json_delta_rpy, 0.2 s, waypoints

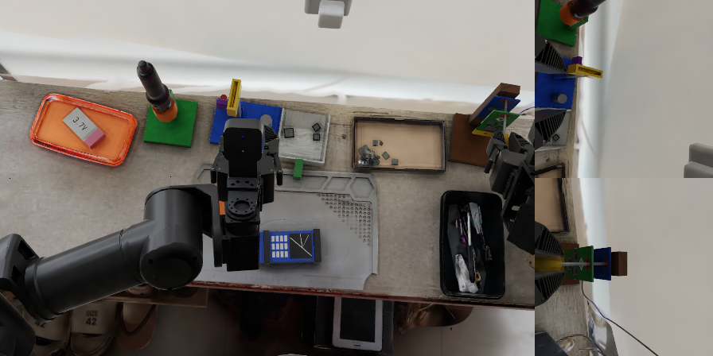R 494 -348 186, 71 -11 -69, -15 -99 1, 15. L 466 86 256, 78 0 -62, 0 -100 0, 39. Camera 155 48 1155, 26 1 -97, 4 -100 0

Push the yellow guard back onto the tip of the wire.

{"right": {"position": {"x": 0.2, "y": 0.0, "z": 0.1}, "rotation": {"roll": -0.1, "pitch": 0.1, "yaw": 0.0}, "grip": 0.00}, "left": {"position": {"x": 0.0, "y": 0.0, "z": -0.2}, "rotation": {"roll": 0.1, "pitch": 0.0, "yaw": 0.0}, "grip": 0.42}}
